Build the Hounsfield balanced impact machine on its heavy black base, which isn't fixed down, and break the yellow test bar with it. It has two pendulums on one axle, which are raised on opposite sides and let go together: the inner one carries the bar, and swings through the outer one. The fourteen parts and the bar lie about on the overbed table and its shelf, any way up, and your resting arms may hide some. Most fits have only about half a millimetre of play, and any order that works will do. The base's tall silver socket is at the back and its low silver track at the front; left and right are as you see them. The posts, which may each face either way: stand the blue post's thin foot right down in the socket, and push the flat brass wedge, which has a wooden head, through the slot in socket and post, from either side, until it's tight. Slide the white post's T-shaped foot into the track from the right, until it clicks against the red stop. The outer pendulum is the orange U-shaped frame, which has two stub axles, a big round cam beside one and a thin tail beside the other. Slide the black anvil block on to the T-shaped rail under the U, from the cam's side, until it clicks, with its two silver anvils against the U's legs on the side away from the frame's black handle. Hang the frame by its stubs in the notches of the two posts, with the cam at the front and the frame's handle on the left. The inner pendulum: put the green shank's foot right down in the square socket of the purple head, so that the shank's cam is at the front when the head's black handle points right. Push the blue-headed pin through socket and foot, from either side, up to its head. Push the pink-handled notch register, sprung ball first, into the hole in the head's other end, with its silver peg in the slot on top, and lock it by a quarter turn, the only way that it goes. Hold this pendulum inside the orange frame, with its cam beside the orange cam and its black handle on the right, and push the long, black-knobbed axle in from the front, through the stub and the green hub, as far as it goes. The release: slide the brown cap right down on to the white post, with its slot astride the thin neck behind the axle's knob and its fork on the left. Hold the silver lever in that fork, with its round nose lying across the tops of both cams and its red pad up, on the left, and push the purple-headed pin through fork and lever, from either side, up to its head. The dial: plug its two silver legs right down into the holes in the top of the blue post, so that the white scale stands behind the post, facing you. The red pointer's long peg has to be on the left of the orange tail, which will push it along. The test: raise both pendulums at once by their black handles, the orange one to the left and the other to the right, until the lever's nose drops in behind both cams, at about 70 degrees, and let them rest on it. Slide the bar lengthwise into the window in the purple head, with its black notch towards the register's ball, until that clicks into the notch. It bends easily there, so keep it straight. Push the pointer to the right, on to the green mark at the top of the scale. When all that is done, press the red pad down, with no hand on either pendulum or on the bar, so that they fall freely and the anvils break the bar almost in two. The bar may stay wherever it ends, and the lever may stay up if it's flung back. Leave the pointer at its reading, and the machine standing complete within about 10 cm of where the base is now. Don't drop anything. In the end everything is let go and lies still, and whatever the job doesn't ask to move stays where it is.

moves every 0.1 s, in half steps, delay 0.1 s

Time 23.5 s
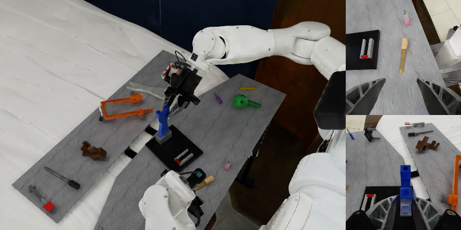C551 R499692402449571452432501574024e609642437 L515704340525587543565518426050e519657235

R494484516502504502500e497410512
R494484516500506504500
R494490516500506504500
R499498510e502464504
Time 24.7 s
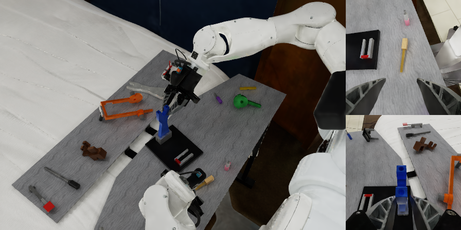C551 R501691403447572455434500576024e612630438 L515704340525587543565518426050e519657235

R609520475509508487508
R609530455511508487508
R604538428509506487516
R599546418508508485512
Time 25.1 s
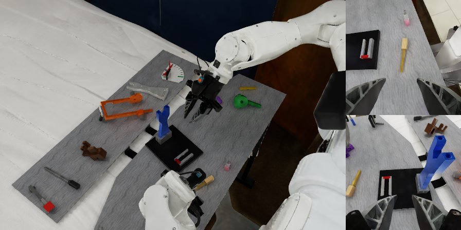C551 R521696396451580464439499580036e625630439 L515704340525587543565518426049e519657235

R586550404508506485510
R573552397508506485500
R555550391505504486500
R540548389503500488500
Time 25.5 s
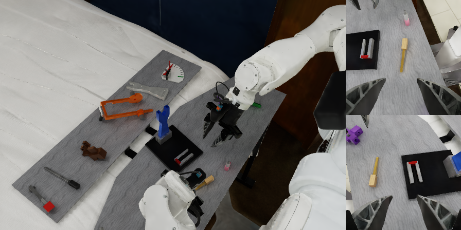C551 R535705378457586474446498584046e625634438 L515704340525587543565518426049e519657235

R526540404503498490500e420520500
R521532418501498492500e418508498
R508514457
R504504480
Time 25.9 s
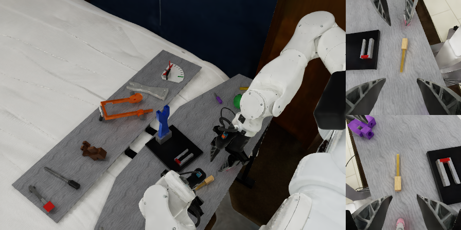C551 R539712364461589475446500584046e614638438 L515704340525587543565518426049e519657235

R500500496
hold
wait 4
R491520493500500500487
R483540486500500500487
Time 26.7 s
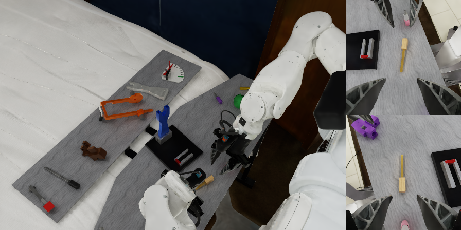C551 R538713363461589475446500584041e610639437 L515704340525587543565518426049e519657235

R482552484500500500486
R482554482500500500492e455508491
R487542487e459498492
R489528493
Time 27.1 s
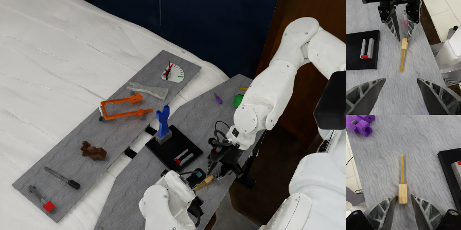C551 R535722360461589475446500584027e604642436 L515704340525587543565518426049e519657235

R492514497
R498506500
hold
hold
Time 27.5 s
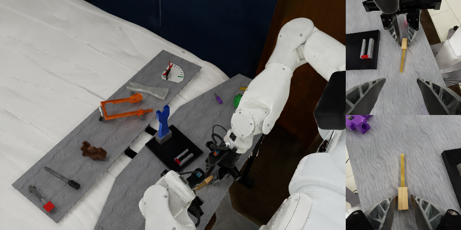C551 R533724360461589475446499584027e601642435 L515704340525587543565518426049e519657235

R500502500500500500474
R500502500500500500474
R500500500500500500487
R502500500500500500487
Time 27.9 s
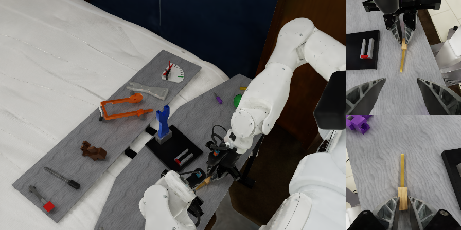C551 R534724360460588475446499584014e602641436 L515704340525587543565518426049e519657235

R502500500500500500487
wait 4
R500482502
R497464506
R486446537498498502490
R481440564498496504490e548432519
R471448602501496508490e567426517
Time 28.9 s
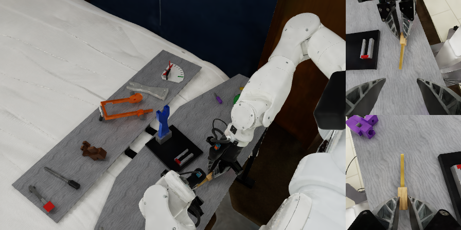C551 R534716364462588472443502582014e607636437 L515704340525587543565518426049e519657235

R470458618501496510490
R468474631499498508490
R470486632497496508490
R470496634499496508490
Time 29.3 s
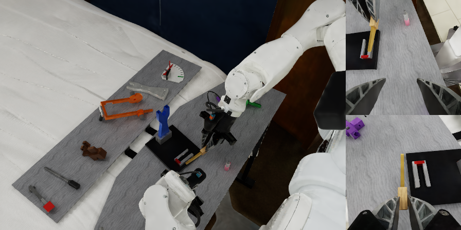C551 R529711383460586467439501579014e618627439 L515704340525587543565518426049e519657235

R472502634499498506490
R473516628497496506490
R475526624497496506490
R476538598500496504490
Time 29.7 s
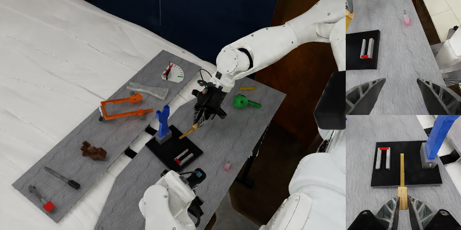C551 R523713412457582463435500576014e620625439 L515704340525587543565518426049e519657235

R472542574500496504490
R474532536
R476522514
R484508498
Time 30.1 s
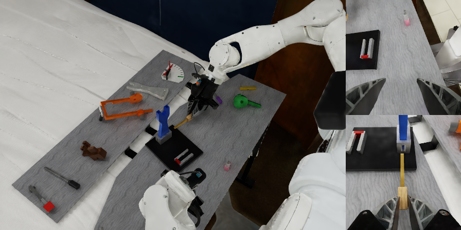C551 R519719422456582462434499575014e615627439 L515704340525587543565518426049e519657235

R492500497
R496498498
R496498498
R496496498
R494496497
R496498498
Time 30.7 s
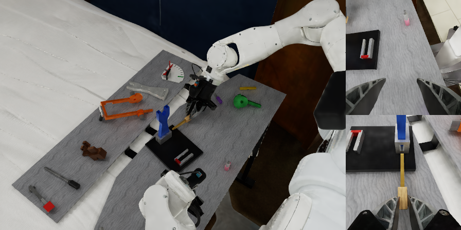C551 R518720421457582462434500575014e613628439 L515704340525587543565518426049e519657235

hold
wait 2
R492498495
R489498491498500502490
R489500489
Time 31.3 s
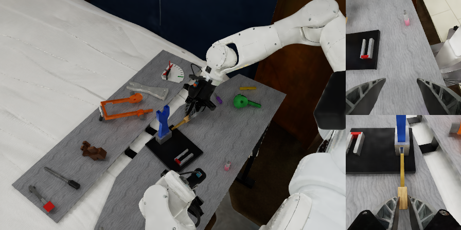C551 R517719421456581461433499575014e613628439 L515704340525587543565518426049e519657235

R491502491
R491502489
R491502491
R491502491
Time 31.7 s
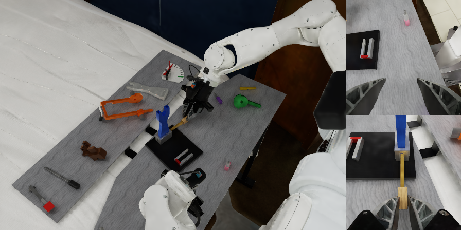C551 R515719419456581461433500575014e611628439 L515704340525587543565518426049e519657235

R493500493
hold
hold
hold
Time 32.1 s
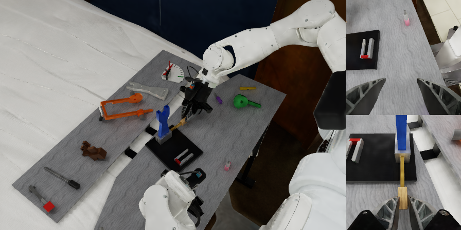C551 R514720418456581461433500575014e610628439 L515704340525587543565518426049e519657235

hold
R491500491
R482500484
R487500489
R489500489500498502490
R487500489
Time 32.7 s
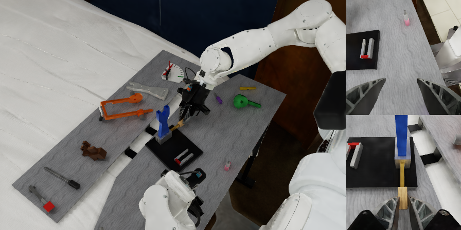C551 R511719415456581461433499575014e608629438 L515704340525587543565518426049e519657235

R485500486
R493500491
R495500493
R493502491
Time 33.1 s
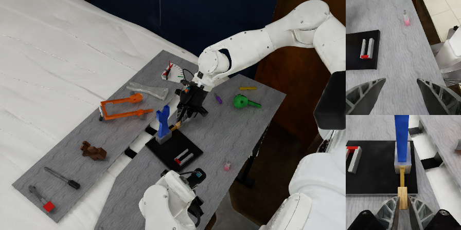C551 R510719414455580461433499574014e606629438 L515704340525587543565518426049e519657235

R489502489
R491502491
R493500493
R496500496
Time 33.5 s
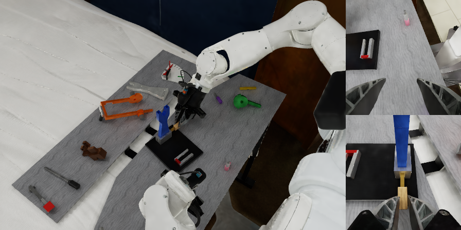C551 R508719412455580461433499574014e605629438 L515704340525587543565518426049e519657235

hold
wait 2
R497502494498500502490
R491502491
R491500489
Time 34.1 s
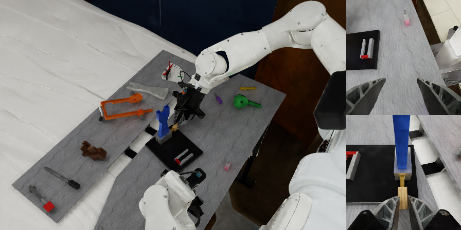C551 R506720411455580460433499574014e604630438 L515704340525587543565518426049e519657235

R491500489498500502490
R491500489
R487500487
R489500487
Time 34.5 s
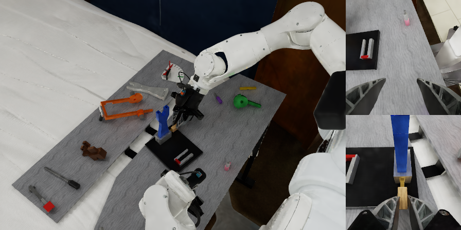C551 R505720410454579460434500575014e603630437 L515704340525587543565518426049e519657235

R493500491
R497500492
R499500492
R499500494
R499500494
R499500494
R499500494
R499500494
R499500494
R499500494
R499500494
R499500494
R499500494
R495500489
R491500487
R491500487
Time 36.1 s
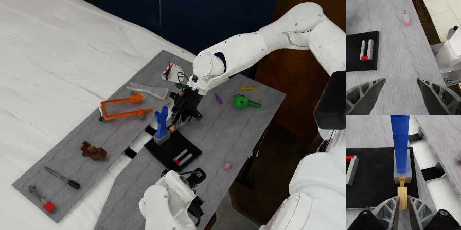C551 R504720409454579460434499575014e602630437 L515704340525587543565518426049e519657235

R495500489
R497500490
R499500492
R499500492
R499500492
R499500492
R499500492
R499500492
R499500492
R499500492
R499500492
R499500492
R495500487
R491500485
R491500485
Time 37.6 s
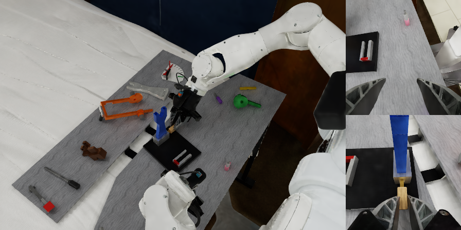C551 R503720409454579460434499575014e601630437 L515704340525587543565518426049e519657235

R495500487
R497500490
R499500490
R499500490
R499500490
R499500490
R499500490
R499500490
R499500490
R499500490
R499500490
R499500490
R495500487
R492500483
R492500483
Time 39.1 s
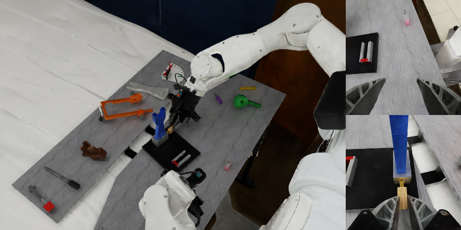C551 R502720408454579460434499575014e600630437 L515704340525587543565518426049e519657235

R495500487
R499500490
R499500490
R499500490
R499500490
R499500490
R499500490
R499500490
R499500490
R499500490
R499500490
R499500490
R503500494496496504490
R504500498493494505490
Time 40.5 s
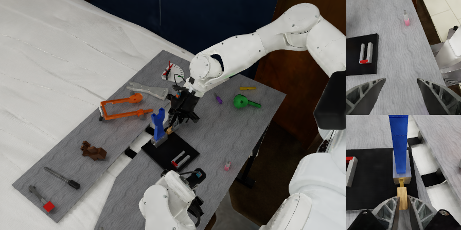C551 R501720407453579459433499574014e600631437 L515704340525587543565518426049e519657235

R506500505493494505490
R507502507496496504490
R506502505
R506504505
